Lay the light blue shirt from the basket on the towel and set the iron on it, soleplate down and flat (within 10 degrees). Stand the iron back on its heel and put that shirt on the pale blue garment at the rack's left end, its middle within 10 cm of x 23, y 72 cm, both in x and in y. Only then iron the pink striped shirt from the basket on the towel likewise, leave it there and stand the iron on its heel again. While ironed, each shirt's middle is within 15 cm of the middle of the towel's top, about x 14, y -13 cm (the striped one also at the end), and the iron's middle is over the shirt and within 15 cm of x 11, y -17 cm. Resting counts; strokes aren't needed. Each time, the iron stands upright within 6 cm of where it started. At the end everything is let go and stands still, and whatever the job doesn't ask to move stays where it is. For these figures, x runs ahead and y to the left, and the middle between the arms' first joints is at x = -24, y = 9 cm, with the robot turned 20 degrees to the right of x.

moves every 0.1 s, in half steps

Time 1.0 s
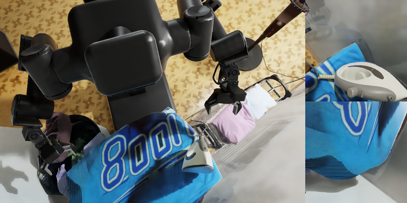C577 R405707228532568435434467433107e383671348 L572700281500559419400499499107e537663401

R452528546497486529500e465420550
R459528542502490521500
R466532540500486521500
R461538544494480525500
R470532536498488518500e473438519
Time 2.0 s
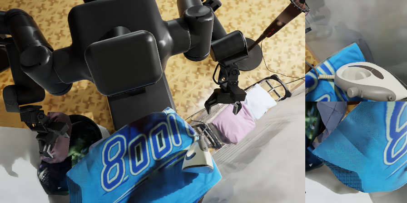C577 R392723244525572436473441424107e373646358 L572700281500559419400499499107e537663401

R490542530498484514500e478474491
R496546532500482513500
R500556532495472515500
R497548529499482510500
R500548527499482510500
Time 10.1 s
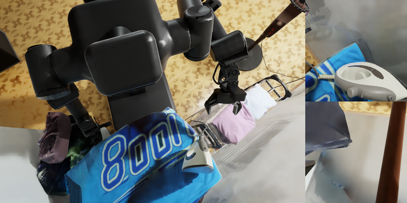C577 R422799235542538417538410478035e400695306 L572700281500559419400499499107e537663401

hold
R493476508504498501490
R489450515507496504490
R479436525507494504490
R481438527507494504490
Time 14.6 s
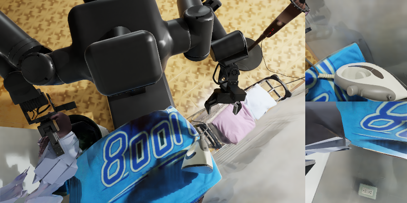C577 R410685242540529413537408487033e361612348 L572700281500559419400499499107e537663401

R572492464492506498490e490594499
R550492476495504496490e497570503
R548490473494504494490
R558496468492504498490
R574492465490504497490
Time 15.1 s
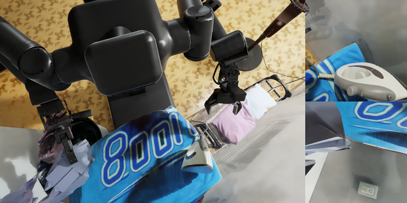C577 R424685235535525410537408489033e359633346 L572700281500559419400499499107e537663401

R550492476495502496490
R548492473495502494490
R557498466494504498490
R571494462490504497490
R546492473493502496490
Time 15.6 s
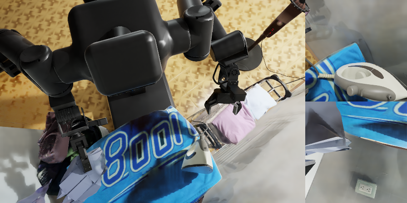C577 R437686228532521408537407492033e365657341 L572700281500559419400499499107e537663401

R546492473495502496490
R556500468496504499490
R569496461495504496490
R546492473
R547492471
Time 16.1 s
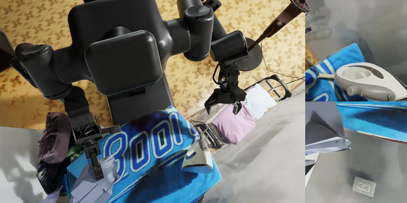C577 R449686221530520407536407492033e376674336 L572700281500559419400499499107e537663401

R555502465496502499490
R567498460494502498490
R546496475
R545496472
R555502465499502497490
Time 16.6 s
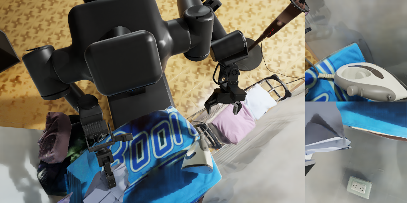C577 R461688213528518406536407493033e389686328 L572700281500559419400499499107e537663401

R567500460
R546496475e529526455
R544498474496500499490e523522448
R557502466
R567502460496500499490
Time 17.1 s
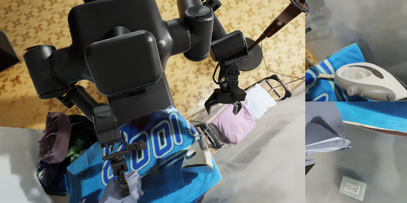C577 R474690204527517405535407493032e401694318 L572700281500559419400499499107e537663401

R544496474
R546498475499502497490e523512442
R556502468e529512427
R571498462
R546496475
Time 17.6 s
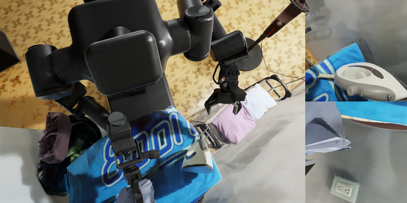C577 R486692197526517405534406493032e411697306 L572700281500559419400499499107e537663401

R540514486500502500490
R548536488503504499490e533502456
R554542490505504497490e530500446
R539544502504502501490
R524554516508504501490
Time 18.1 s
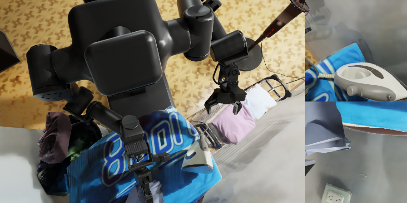C577 R495702195521521404533406487032e418698299 L572700281500559419400499499107e537663401

R517560520510504501490
R511558531512504502490e499500489
R506558542515504500490e490498484
R509538532510500503490
R502532540514500502490
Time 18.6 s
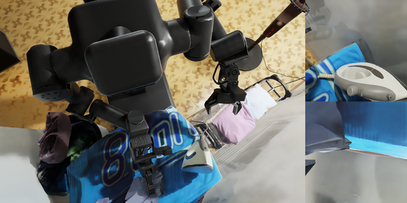C577 R496716203517532407533409475032e419698300 L572700281500559419400499499107e537663401

R493534556520502502490
R496524547514502502490e483498495
R496518541512500502490e480498483
R498512539511498504490
R497512541512498502490
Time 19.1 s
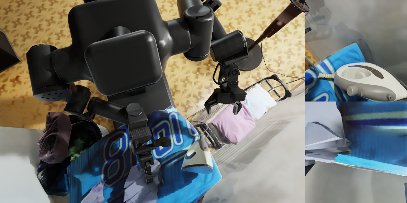C577 R494721213515544412534414463032e416698301 L572700281500559419400499499107e537663401

R497510529508500502490
R497508524506500502490e488498486
R497508524506498502490e485498481
R500504519505496504490
R498506518
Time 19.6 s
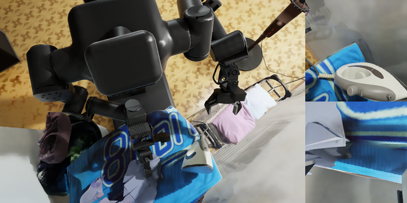C577 R492723219514549414535416458033e414698300 L572700281500559419400499499107e537663401

R499506516504500501490
R499508516e493498489
R499508516506498502490e493498483
R502506513
R500506513
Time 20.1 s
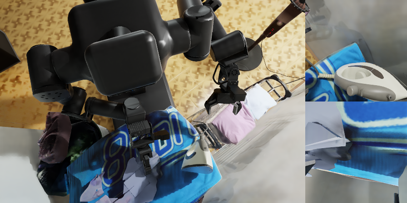C577 R492723221514551415535417456033e412697299 L572700281500559419400499499107e537663401

R501506511504500501490
R499506508
R500504506e497498491
R501504504e495498490
R503504503
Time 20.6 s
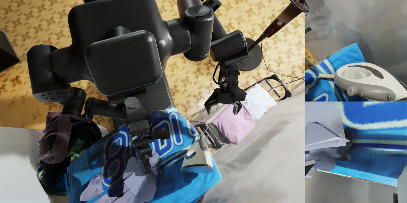C577 R492723222513552416535418455033e412697298 L572700281500559419400499499107e537663401

R501504503
R501504503
R501502503
hold
hold
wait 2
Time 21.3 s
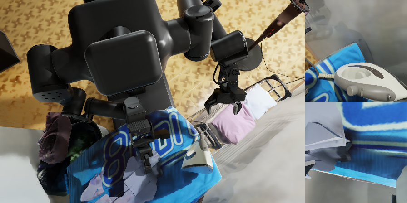C577 R492724223513553416536418455033e412697298 L572700281500559419400499499107e537663401

R500500500500500500535
R500500500500500500535
R498500499500500500529
R499498497498500499510
hold
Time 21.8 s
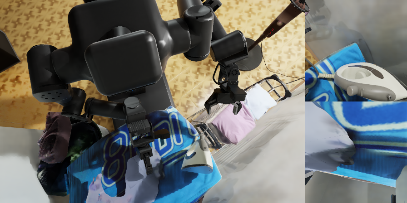C577 R492724223514552416536418455066e412697298 L572700281500559419400499499107e537663401

hold
hold
hold
R482492524500484500500
R465484545500470500500
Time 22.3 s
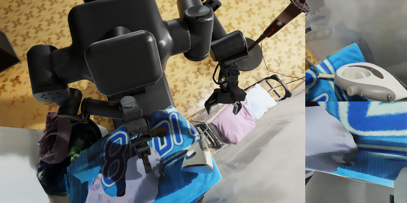C577 R490723225520553417539418457066e407696297 L572700281500559419400499499107e537663401

R470484536500478500500
R491492516500492500500
R503496503
R504496501
R502496501
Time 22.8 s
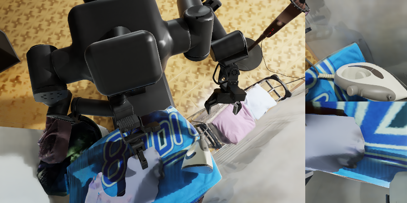C577 R487722228525553419542419460066e398694296 L572700281500559419400499499107e537663401

R502498501
R504496501
hold
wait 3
R496488507500484500478
R489478513500468500478
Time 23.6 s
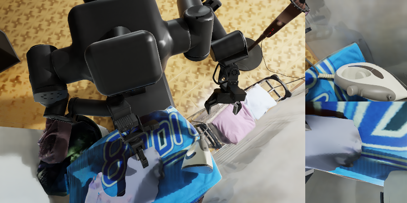C577 R487721230532553422545419463054e393692295 L572700281500559419400499499107e537663401

R482470511498464499485
R484468512498464499500
R493466517507472492500
R498466520516480484500
R507466517520490477500
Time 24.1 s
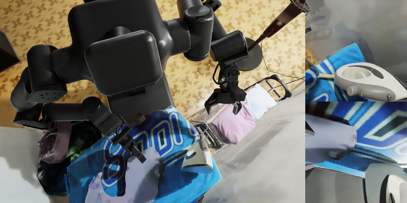C577 R486714236556555438545417467045e376680287 L572700281500559419400499499107e537663401

R510470514522498476500
R514474517524502476500
R513476519526502477500
R515478519526502477500
R516478516524502476500
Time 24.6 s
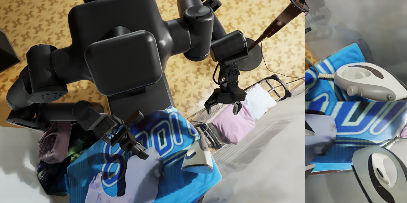C577 R491708242568555451527420447045e373678288 L572700281500559419400499499107e537663401

R522482517524502476500
R524482516524502476500
R532484519527502475500
R535486515526502477500
R541488515526502477500
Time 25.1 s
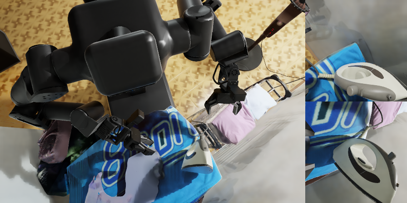C577 R500704248579549464510431428045e375681292 L572700281500559419400499499107e537663401

R546492515527502475500e533532536
R553496517527504475500e543536537
R556502516526504477500
R562502517526502477500
R562502516526502477500
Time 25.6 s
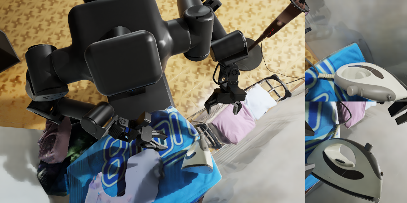C577 R515703254589538474496451413045e386689299 L572700281500559419400499499107e537663401

R536502507515502486500
R530502503514502488500
R537502508517502485500
R539502508517502486500
R520504502509502492500
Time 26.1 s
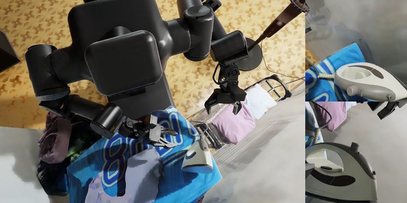C577 R524703257593530479490464407045e394693303 L572700281500559419400499499107e537663401

R516502501506502494500
R518504504508502494500
R520502504509500492500
R515504505508500494500
R510504501506502495500
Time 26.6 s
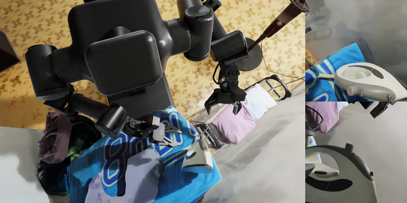C577 R529704258595525480488471405045e398695305 L572700281500559419400499499107e537663401

R511502499505502497500
R509504499505500497500
R510502501505500497500
R509502499503502497500
R507500498
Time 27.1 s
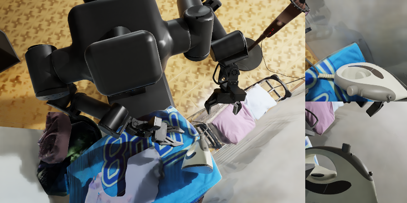C577 R531704259595523480486475404045e401695306 L572700281500559419400499499107e537663401

hold
hold
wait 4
R529504495502498501500
R559506487
R552498487501496498500
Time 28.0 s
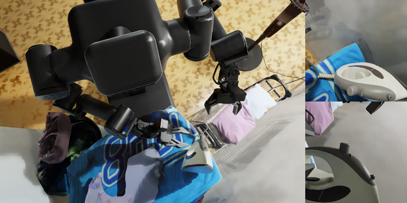C577 R538705258595524482487476404045e407697304 L572700281500559419400499499107e537663401

R546500487
R553506485e539504458
R561506488e545502451
R559508487
R561510488
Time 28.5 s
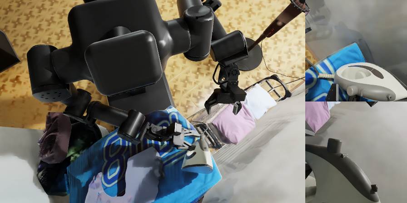C577 R552708255596524482488477404045e418698296 L572700281500559419400499499107e537663401

R556508488
R534504492e522494459
R514498496498500499460e501494465
R502500494496498501460
R501500498499500502468
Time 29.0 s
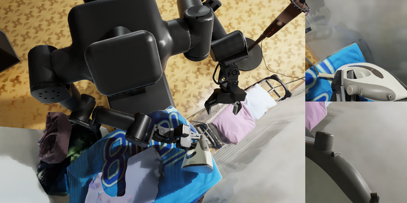C577 R558708253596523482487476404026e423697290 L572700281500559419400499499107e537663401

R499504502499500502475
R499502502500498500475
R499502502500498500475
R497462501
R498422499
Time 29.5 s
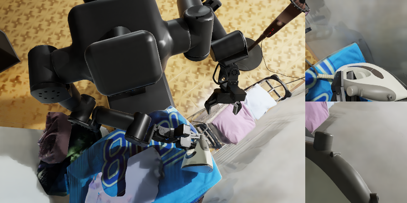C577 R557707254595527483489477403025e423697290 L572700281500559419400499499107e537663401

R503428499
R506448494494502492490e503496484
R507464492496502492490e500496485
R506468494496500492490
R506466494494500492490
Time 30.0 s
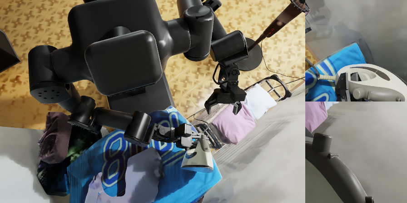C577 R557703254595527483489478403025e423696288 L572700281500559419400499499107e537663401

R506468494494500492490
R504476495497500495490
R501484496
R501490496
R501496498
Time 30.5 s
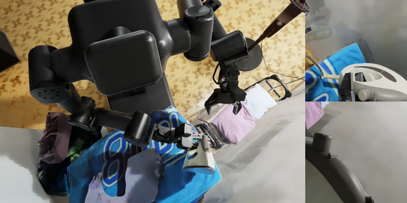C577 R557699254595524483488476404025e423696288 L572700281500559419400499499107e537663401

hold
hold
hold
R490464493508502496490
R478430484515504492490
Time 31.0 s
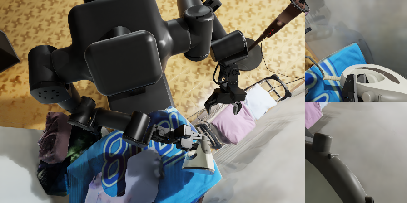C577 R556695253596524483487480403025e423696288 L572700281500559419400499499107e537663401

R465436472523508486490
R454468466531508482490e469502511
R447496462536510486490e461502511
R446496460533510488490
R446486464534510486490
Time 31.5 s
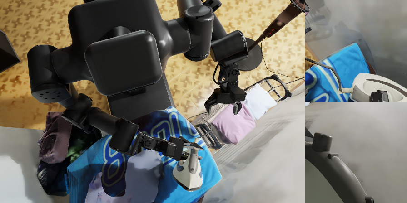C577 R545686244597514480479511403025e417697292 L572700281500559419400499499107e537663401

R448490467534510486490
R450488467534508486490e472500514
R449488469536508484490e471498505
R446490464534508486490
R448490465534508486490
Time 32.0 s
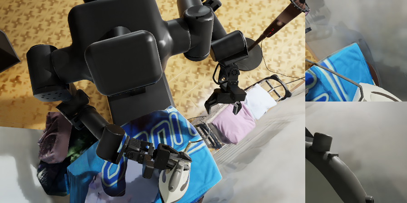C577 R532682234597507475474543414025e413697297 L572700281500559419400499499107e537663401

R450490467535508484490
R449490469535508484490e473498506
R445496468535508484490e463496497
R446502466534506486490
R444506463534506486490
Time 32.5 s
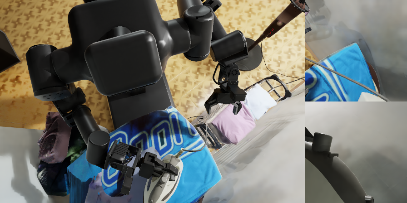C577 R519678224595502468476571434025e409697300 L572700281500559419400499499107e537663401

R446506466535506484490
R444510463536508484490e465494499
R444512465536506484490e454490492
R444520465534506486490
R442520465533506483490
